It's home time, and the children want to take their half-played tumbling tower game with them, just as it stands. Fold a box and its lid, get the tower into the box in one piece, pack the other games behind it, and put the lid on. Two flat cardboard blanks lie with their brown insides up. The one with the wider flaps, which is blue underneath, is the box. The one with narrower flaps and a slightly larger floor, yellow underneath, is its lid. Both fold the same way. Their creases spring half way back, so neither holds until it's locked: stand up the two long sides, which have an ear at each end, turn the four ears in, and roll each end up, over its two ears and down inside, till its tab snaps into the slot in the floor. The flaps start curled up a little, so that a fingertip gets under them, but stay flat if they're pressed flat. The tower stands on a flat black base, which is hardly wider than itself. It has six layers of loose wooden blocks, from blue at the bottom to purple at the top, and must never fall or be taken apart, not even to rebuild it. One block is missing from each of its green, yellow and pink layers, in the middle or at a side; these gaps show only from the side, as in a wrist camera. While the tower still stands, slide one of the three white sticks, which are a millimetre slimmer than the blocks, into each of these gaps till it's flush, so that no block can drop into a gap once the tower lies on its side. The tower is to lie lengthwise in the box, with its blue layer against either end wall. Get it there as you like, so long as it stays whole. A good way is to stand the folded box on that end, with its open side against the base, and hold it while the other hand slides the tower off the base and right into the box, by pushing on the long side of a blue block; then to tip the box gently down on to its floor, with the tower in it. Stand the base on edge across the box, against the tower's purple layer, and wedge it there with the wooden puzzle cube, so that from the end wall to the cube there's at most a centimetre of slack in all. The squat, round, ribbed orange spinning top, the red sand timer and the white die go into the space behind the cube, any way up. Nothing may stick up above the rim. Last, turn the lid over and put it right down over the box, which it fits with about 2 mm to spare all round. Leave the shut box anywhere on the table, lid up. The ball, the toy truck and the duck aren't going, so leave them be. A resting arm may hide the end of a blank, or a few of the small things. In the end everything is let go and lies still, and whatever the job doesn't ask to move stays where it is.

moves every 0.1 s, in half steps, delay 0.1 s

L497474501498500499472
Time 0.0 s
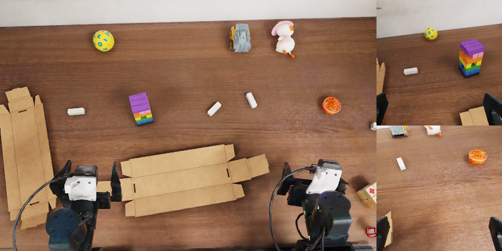C568 R573698301509549587599505487100 L445682298498525597599512499099

L497448503496498500472
L486432522482496501486
L478430540473494501500
L468454562468492499500
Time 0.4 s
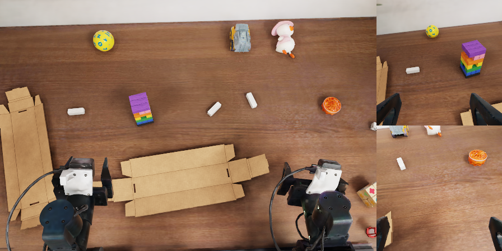C568 R573698301509549587599505487100 L443677300495534594599512501071

L470466572470494498500
L477472562478496499500
L476478564483498499500
L470488568484498497500
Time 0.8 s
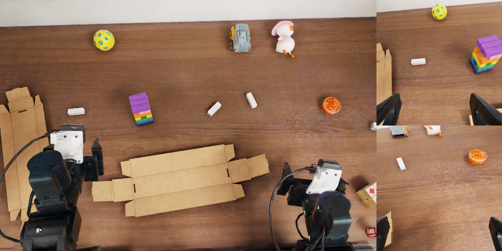C568 R573698301509549587599505487100 L438676310491554583599511503071

L466494577482496496500
L477492557490500498500
L477496556493500497500
L472502562493500497500
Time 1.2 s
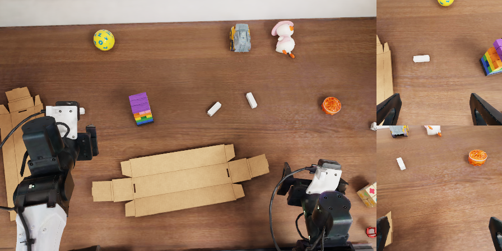C568 R573698301509549587599505487100 L433680319490566574599509505071

L466514572486498496500
L473508556491500496500
L474512554493500497500
L471520555493500497500
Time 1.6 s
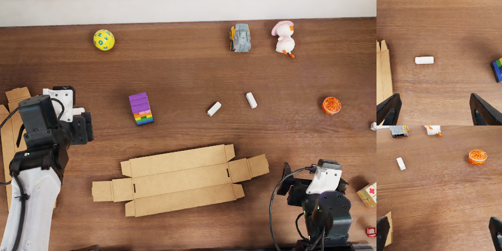C568 R573698301509549587599505487100 L428686328490574567599508507071

L466536562487500494500
L471524551494500495500
L472524549495500496500
L471530551494500495500
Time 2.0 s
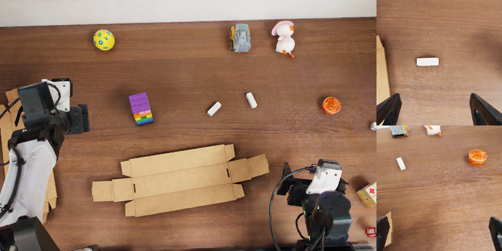C568 R573698301509549587599505487100 L424694335491580559600506508071

L467542555492498494500
L475530541495500496500
L478524534499500497500
L480516535502500496500
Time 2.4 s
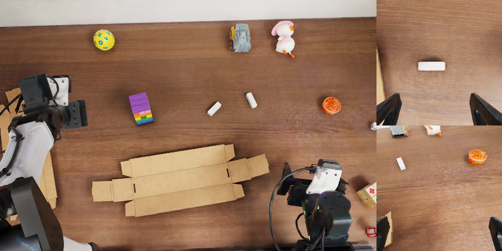C568 R573698301509549587599505487100 L420703340492585552600504509071

L480520535502500496500
L483520529499500497500
L486512527
L488506523
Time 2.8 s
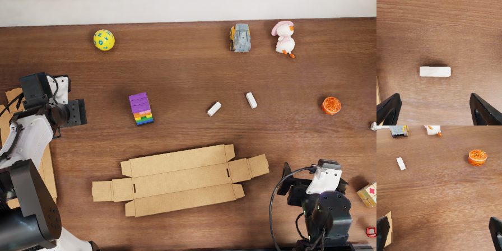C568 R573698301509549587599505487100 L418708342493587549599503510071

L489506519505502498500
L493508516
L496510514
L497512512
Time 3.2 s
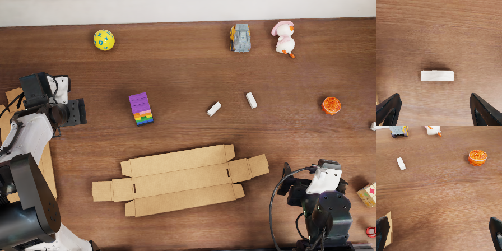C568 R573698301509549587599505487100 L417710343493587549599503510071

L499514508
L498514504
L499512502
L500510500
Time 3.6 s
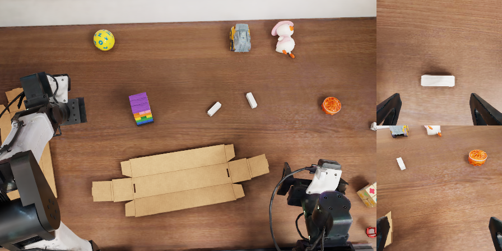C568 R573698301509549587599505487100 L416711345492586551599503510071

L500510500
L500510500
L500510500
L500510500
L501506498
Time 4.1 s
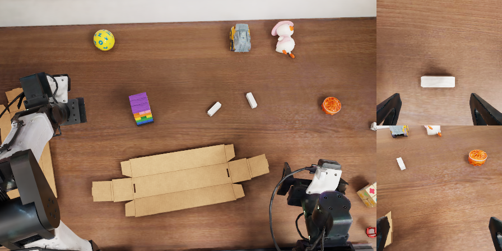C568 R573698301509549587599505487100 L416711345493586551600502510071

L501504498
hold
hold
hold
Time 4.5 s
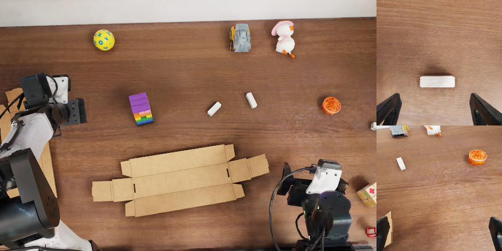C568 R573698301509549587599505487100 L416712345494586551600501509071

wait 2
L501514507
L503526512
L507528510
L508526508
L505522509
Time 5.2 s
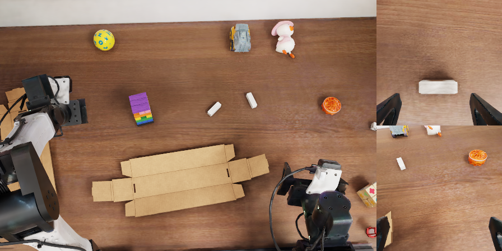C568 R573698301509549587599505487100 L416716346494586551600501509071

L505522509
L506520507
L506514505
L506514505
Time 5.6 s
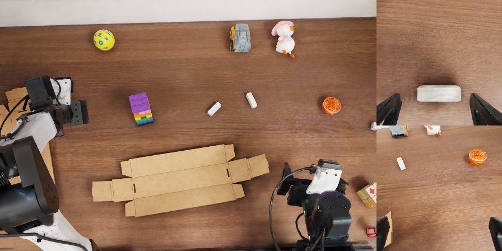C568 R573698301509549587599505487100 L415719347494586551600501509071

L506516505
L507518503499500502500
L508516501
L509508500
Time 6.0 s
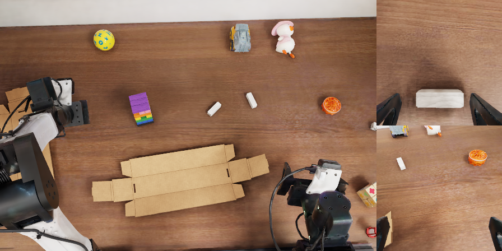C568 R573698301509549587599505487100 L415721348494586551600502509071

L508504501
L508502501
L507500503
L508500501
L505500502
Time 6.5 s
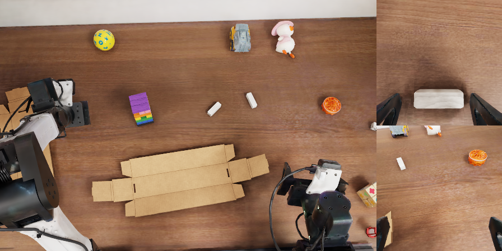C568 R573698301509549587599505487100 L416722348494586551600501509071

hold
hold
L500500500500498500495
L500500500500500500495
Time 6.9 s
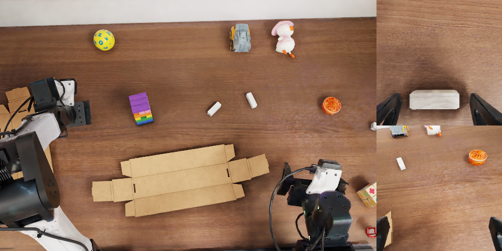C568 R573698301509549587599505487100 L416722348494586551600502508070

L500500500500500500494
L500500500500500500494
L499500502500500500494
L500500500500500500494
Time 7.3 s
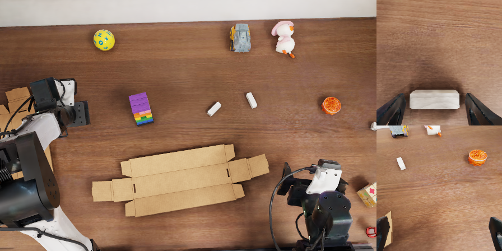C568 R573698301509549587599505487100 L416722348494586551600502509061

L499500502500500500494
L499498502500500500494
L499498502500500500494
L499498502500500500494
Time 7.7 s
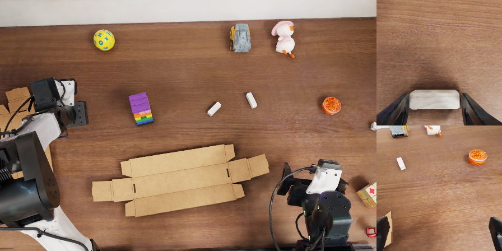C568 R573698301509549587599505487100 L416722348494586551600502509052

L499498502500500500494
L499498502500500500494
L499498502500500500494
L499498502500500500495
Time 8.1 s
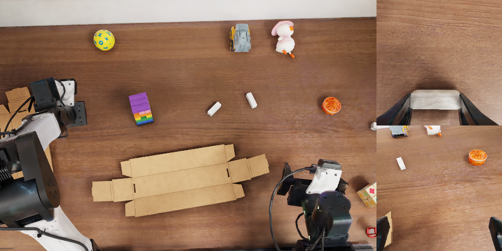C568 R573698301509549587599505487100 L416722348494586551600502509046

L499498502500500500495
L501478503498498499507
L501456503499496497500
L505460509495472496500
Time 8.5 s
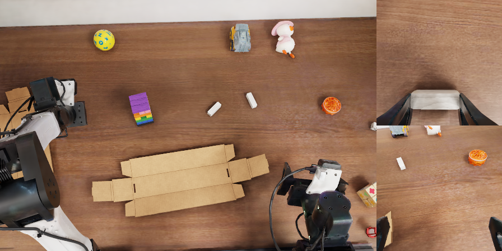C568 R573698301509549587599505487100 L417722347494587549600501509046

L508466517495450496500
L511468525497430497500
L505478522496418498500
L502490516499408502500
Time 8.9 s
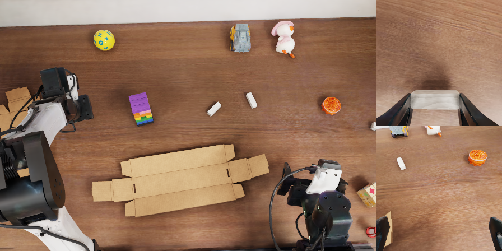C568 R573698301509549587599505487100 L421719348488591540596500529046

L499496513502404505500
L500492511509404510500
L499484513515406515500
L497482512519414517500
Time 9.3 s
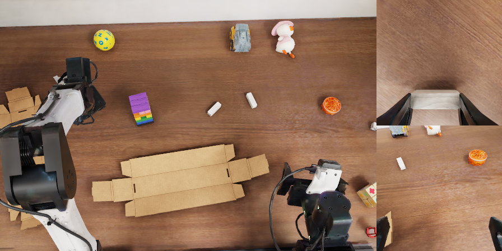C568 R573698301509549587599505487100 L424720349472592528575503566046

L494484513522422519500
L489502510519444515500
L483518508515464511500
L482514505510480507500
